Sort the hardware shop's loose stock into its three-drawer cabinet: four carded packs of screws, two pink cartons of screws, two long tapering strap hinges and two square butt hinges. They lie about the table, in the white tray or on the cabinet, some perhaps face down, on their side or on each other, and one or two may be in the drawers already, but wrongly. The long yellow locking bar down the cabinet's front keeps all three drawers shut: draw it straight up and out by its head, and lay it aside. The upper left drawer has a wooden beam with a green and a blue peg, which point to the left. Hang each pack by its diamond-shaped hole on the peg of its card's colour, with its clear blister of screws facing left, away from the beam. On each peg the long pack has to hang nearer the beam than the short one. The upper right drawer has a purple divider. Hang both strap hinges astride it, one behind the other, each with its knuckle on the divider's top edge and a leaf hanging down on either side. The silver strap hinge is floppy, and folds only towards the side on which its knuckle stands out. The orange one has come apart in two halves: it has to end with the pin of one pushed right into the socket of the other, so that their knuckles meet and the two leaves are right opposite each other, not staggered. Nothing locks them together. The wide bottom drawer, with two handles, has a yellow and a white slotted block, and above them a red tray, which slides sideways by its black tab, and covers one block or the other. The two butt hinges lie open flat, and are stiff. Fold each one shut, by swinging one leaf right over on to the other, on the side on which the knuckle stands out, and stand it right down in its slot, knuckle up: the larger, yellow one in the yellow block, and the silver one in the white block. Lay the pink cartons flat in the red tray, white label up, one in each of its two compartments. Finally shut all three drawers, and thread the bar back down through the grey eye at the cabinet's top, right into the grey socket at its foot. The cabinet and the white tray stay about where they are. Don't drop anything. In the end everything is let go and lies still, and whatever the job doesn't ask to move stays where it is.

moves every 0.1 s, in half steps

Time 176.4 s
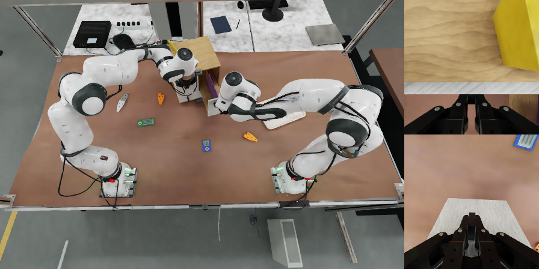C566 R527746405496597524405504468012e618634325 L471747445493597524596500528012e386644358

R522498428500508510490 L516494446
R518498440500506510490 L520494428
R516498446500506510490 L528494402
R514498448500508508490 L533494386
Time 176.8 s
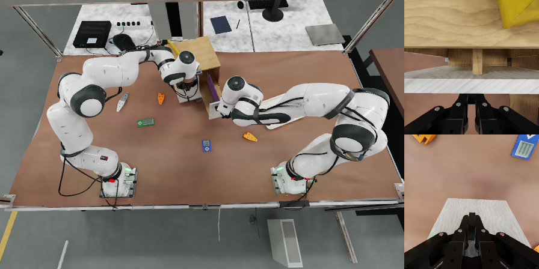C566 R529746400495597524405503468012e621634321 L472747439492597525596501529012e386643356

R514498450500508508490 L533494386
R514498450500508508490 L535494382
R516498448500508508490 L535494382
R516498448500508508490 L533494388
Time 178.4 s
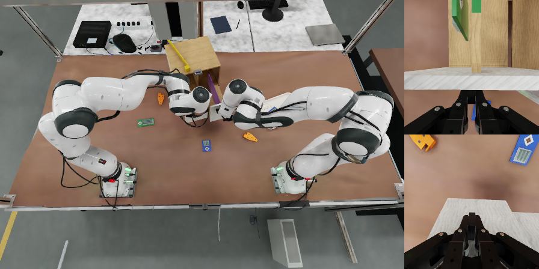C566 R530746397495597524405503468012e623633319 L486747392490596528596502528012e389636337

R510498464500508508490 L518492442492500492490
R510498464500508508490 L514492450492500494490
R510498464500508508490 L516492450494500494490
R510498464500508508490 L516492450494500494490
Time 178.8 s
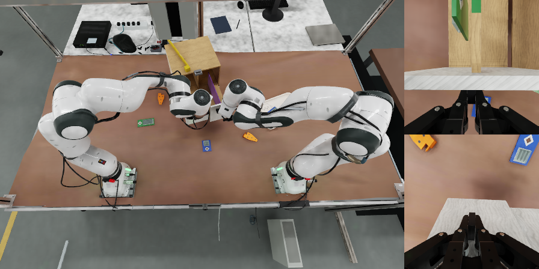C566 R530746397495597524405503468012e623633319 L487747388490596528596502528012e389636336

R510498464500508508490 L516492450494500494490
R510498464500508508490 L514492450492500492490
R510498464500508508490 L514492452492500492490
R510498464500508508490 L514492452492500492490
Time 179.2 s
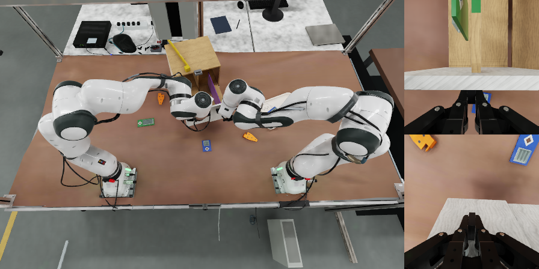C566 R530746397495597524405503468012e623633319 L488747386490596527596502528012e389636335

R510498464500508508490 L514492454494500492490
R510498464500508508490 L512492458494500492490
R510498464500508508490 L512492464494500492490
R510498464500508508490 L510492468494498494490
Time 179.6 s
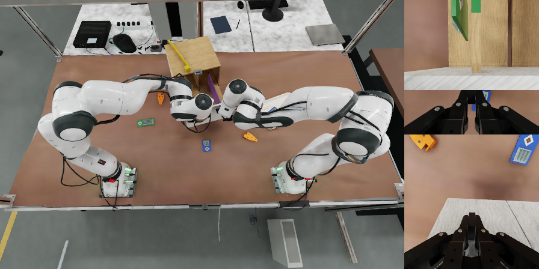C566 R530746397495597524405503468012e623633319 L489747384490596528596502528012e389636334

R510498464500508508490 L508492470492498494490
R510498464500508508490 L508492472492498494490
R510498464500508508490 L508492472492498494490
R510498464500508508490 L508492472492498494490
R510498464500508508490 L508492472492498494490
R510498464500508508490 L504496486496500496490
R510498464500508508490 L500500500500500500490
R510498464500508508490 L500500500500500500525
R510498464500508508490 L500500500500500500525
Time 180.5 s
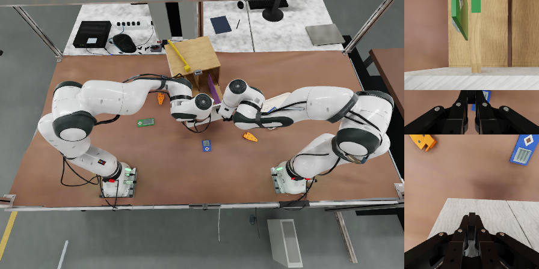C566 R530746397495597524405503468012e623633319 L489747384490596528596502528017e389636334

R510498464500508508490 L500500500500500500525
R510498464500508508490 L496502500500500500514
R510498464500508508490 L492506500
R510498464500508508490 L490508500
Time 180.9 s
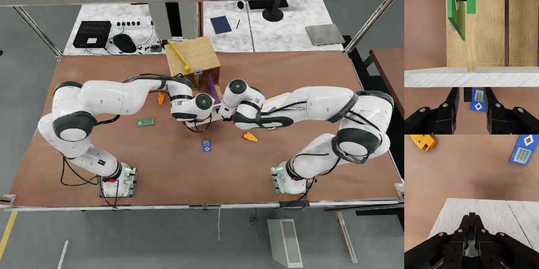C566 R530746397495597524405503468012e623633319 L490746384491596528596501528036e390636334

R510498464500508508490 L490506500
R510498464500508508490 L492506498
R510498464500508508490 L494506496
R510498464500508508490 L496504496
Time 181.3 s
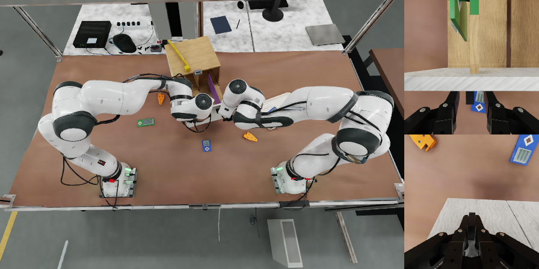C566 R530746397495597524405503468012e623633319 L489747384490596528596502528036e390636334

R510498464500508508490 L498502496
R510498464500508508490
R506500482500504504490
R502502500500500500490
R502502500500500500524 L500470488
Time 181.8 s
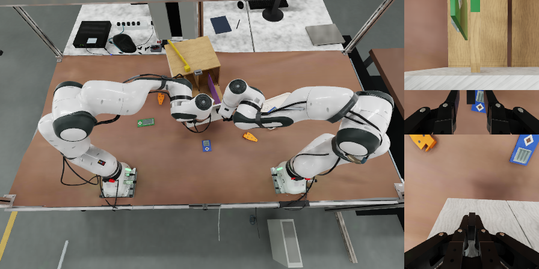C566 R530746397495597524405503468012e623633319 L489747384490596528596502528036e390636334

R500502500500500500524 L500442478500498500500
R500502500500500500524 L500416466498496498500
R500502500500500500515 L498422468
L478422466494494498530
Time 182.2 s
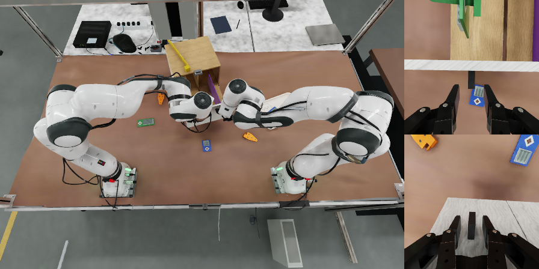C566 R530746397495597524406504467036e623633319 L489739381492596528595499530037e387634328

L460426464492490496530
L444428462488486492529
L446446474492488494516
R502462486500504502500 L418440476492482490500
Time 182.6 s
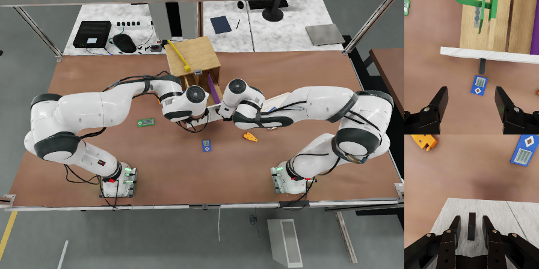C566 R530746397495597524406504467036e623633319 L485729376495597524593496537066e381632315

R504422474500506502500 L396436472488474486500
R498408474500514502540 L384444479486472484500
R492404474498522504540 L378448487488474482500
R490416476498528506540 L386460489490476484500
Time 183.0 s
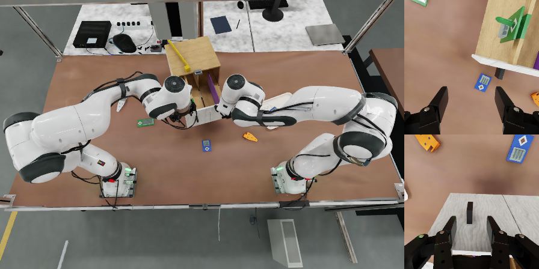C566 R529736396498597525404505471056e625633316 L471721375501598518585490551066e371633299

R484436482496532508531 L390476491488478484500
R478448486496536508517 L396486496486478484500
R476454490494538508505 L398494500486480484500
R480468492494530506500 L426498496488486488500
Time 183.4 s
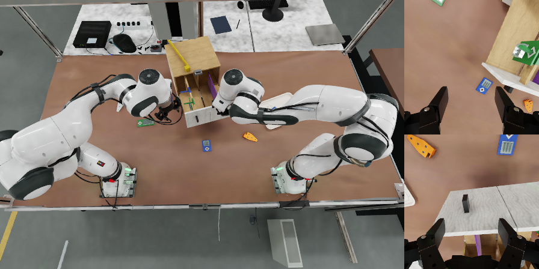C566 R526728395499597525401503486080e625633316 L455718377507599514576486563066e362637288

R476472496494528506500 L428500498488488488500
R472476500492532506500 L428502498488486486500
R466476502492536506500 L418504504486484484500
R470480502492530504500 L432502502488488488500
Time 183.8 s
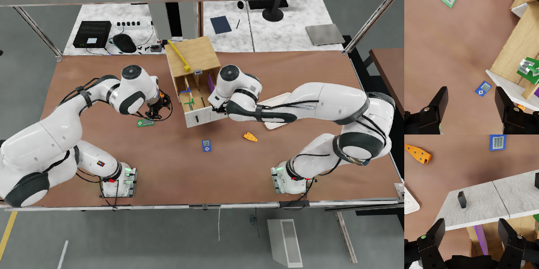C566 R524724395501597524400501499080e623634317 L444718379513599511569483571066e357640282

R464482504492530504500 L428508504488486486500
R462482504492532504500 L428514506486484484500
R458480506492536506500 L422520512486482484500
R454480508494538506500 L416532520486480482500
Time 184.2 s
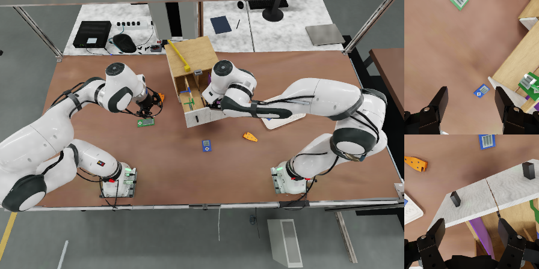C566 R519721396503598522401500514080e619634321 L433720382519598508560483578066e353642278

R450482510494540506500 L418538522486478480500
R452484510494540504500 L428542524488478480500
R450486512494540504500 L434550526488478480500
R450488516496540502500 L438554528490478480500
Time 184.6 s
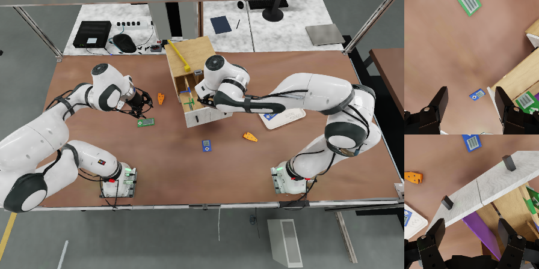C566 R513719397504598519405498532080e614635326 L422727386527596504547483586066e352644276

R450490518496538502500 L442556528490478480500
R448492518496538502500 L446562530490478480500
R446494518496538502500 L450568530488476480500
R446494516498538502500 L452572532488476480500
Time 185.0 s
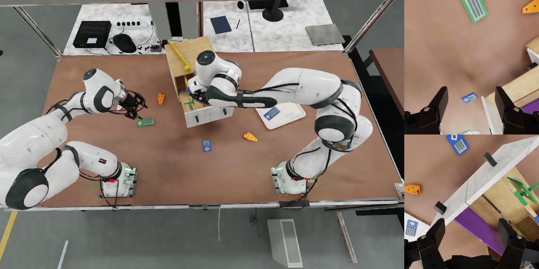C566 R507718399507599516412498548080e608637333 L413736390536593505533483593066e353643277

R458494512498528502500 L468556526490484486500
R458496510498526502500 L472562530490486488500
R458496508498528502500 L474568534488484488500
R452494508498532502500 L468580540486482486500
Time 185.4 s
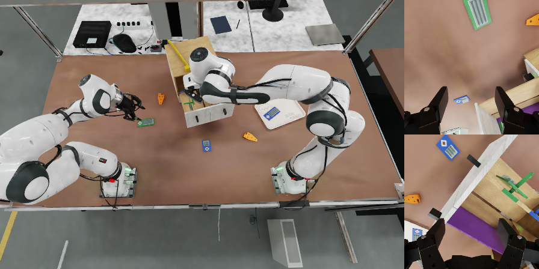C566 R501719401508599513420498560080e603640338 L408744393542591506523483596066e354641280

R458494506500526502500 L472570536486486488500
R456496508500528502500 L468576538486486488500
R456500510498530502500 L468580540486484488500e537454620
R454500510498532502500 L464588542486480486500e537456634
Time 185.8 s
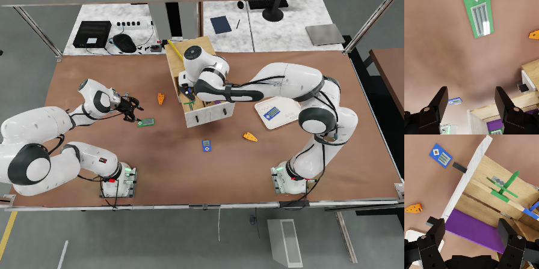C566 R496719402508599511429498570080e598643342 L404753396548587506512486598066e355636291

R458498510498526502500 L468578536488484490500
R456500512500528502500 L464584536488484490500
R456502512500530502500 L466586540488484488500
R454502512500532502500 L464590546486482486500
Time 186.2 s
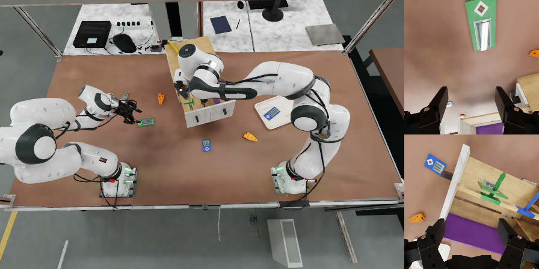C566 R491720403509599509438498579080e594646346 L398764399554584508501490600066e358633304

R460500510498526502500 L472578544488486490500
R460504510498528502500 L470582548488486490500
R462504510498528502500 L474580550488486490500
R462506510500526502500 L474578548490486490500
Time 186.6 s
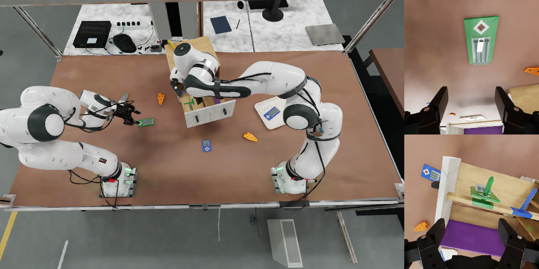C566 R487722405509599506449499586080e589650349 L394773403558581510490495599066e360631320

R464504506500524502500 L476574542490490492500
R468502504500520502500 L482564538492492492500
R476498504500514502500 L490548532494496494500
R476498504500516502500 L498534526496498496500
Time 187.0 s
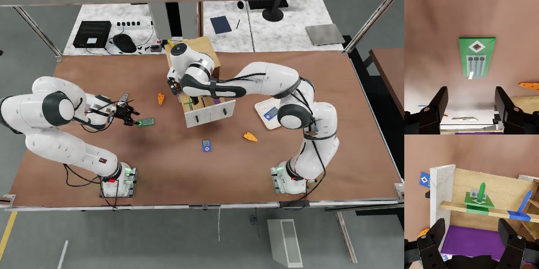C566 R483724406509599505456500590080e585654351 L390781406560580510485499599066e363632332

R476498504500518502500 L502522522
R474498504500520502500 L504514518
R472500502500518502500 L506510516
R470502502498518502500 L506510514
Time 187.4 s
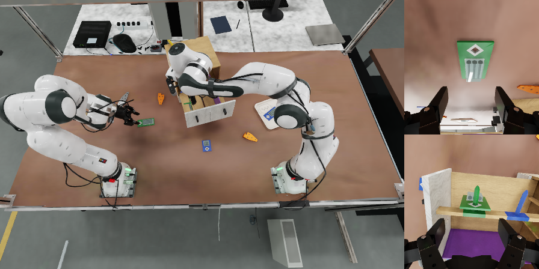C566 R481725406509599504463500593080e583656352 L390782407560580510484499599066e364632334

R472502502498518502500 L506510514
R472500502498516502500 L504512512
R478496500500512502500 L500512510
R482494498500508504500 L498510506
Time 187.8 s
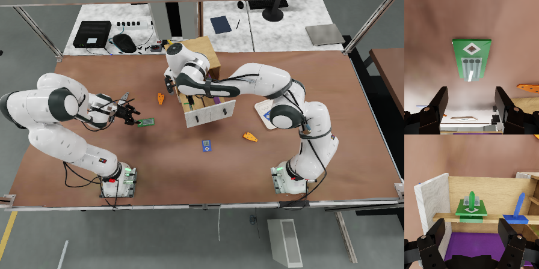C566 R479727407509600503469500595080e580659354 L391783408561579510485499599066e365633337

R486490496500506502500 L498506502
R490488494
R490488494 L500496498
R490490494 L502492498
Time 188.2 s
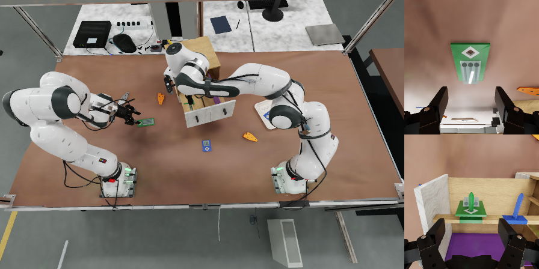C566 R478726407509600503470500595080e580659354 L391784408561579509485500599066e365634339

R492492496 L502492498
R496496496 L502492498
L502492498
L502492498
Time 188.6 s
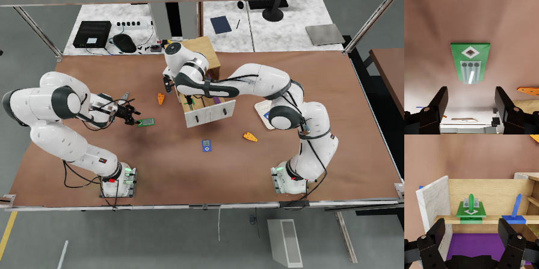C566 R477725407509600504471499596080e579660353 L391784409561579509485500599066e365634339

L502492498
L502492498
L502492498
L502494498
L500496496
L500498494
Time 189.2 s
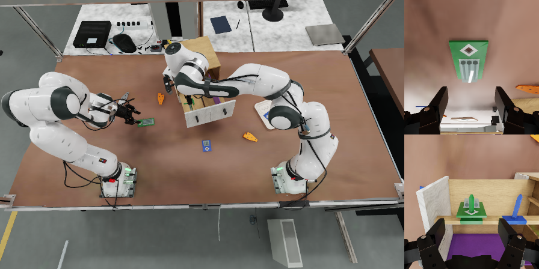C566 R477725407509600503471500596080e579660353 L391783409561579510485499599066e365633338

L500500494
L500500494
hold
hold
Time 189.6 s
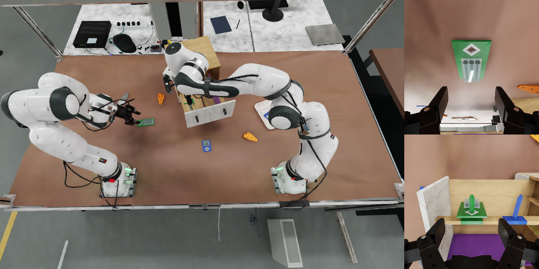C566 R477725407509600503471500596080e579660353 L391783408561579509485499599066e365633337

hold
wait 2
R502526502 L504522502
R504550502 L508540504
R506566502500502498500 L512560502
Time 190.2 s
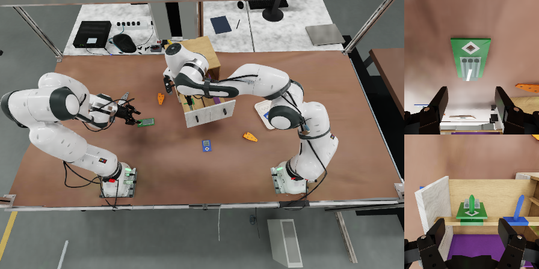C566 R477728407509600503471500596080e579660354 L392783409562578512483499599066e365633338

R506572502 L510578500498506502500
R506562502 L506580500496506504500
R504548502 L504574504496506506500
R504530502 L504564512496506504500
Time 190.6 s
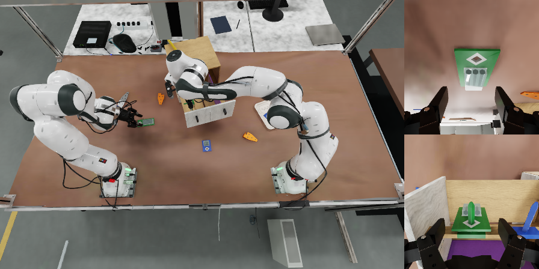C566 R478736407511599502472501596080e579661354 L393789407562578511483499599066e368635344

R502516500 L504554514498506504500
R502508500 L504544514498506504500
R502506500 L504538512498506502500
R502506500504500502485 L502532510498506502500
